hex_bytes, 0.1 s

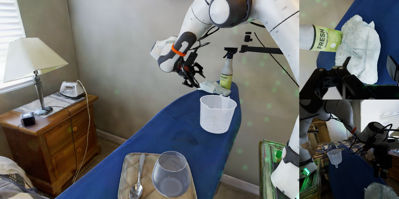R 297 354 1053, 81 58 9, -49 77 -41, 63. Camera 425, 0 41 91, 100 -1 0

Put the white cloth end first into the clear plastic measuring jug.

7CF81B8567FC8058054B2
